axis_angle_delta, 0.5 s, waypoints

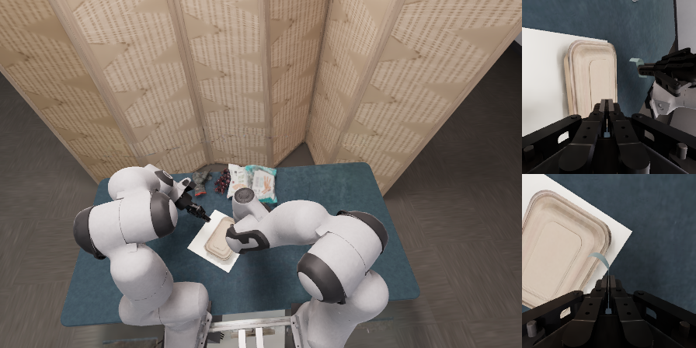R 317 36 115, -1 3 -100, 7 -100 -3, 1. L 368 209 144, -32 -71 -63, -29 -55 78, 1. Camera -128 -32 1223, 57 1 -82, 2 -100 1

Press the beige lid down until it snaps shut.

right position: -0.1 5.8 -1.1; rotation: -0.77 -0.15 -0.61 2.0; gripper: 0.0
left position: 2.0 5.1 2.3; rotation: -0.11 0.93 -0.34 2.1; gripper: 0.0
